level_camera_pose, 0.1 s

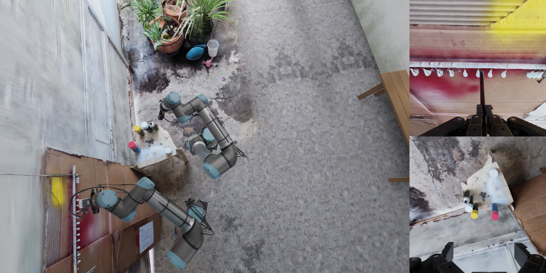R -320 1370 501, -46 89 4, -15 -3 -99, 87. L -627 1173 -101, -63 77 -11, -17 -1 98, 7. Camera 2235, 0 97 23, 100 0 0
R420842375454589504485497401087 L343793225437577489483499598007

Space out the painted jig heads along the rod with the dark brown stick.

L338796253437577489483500598000
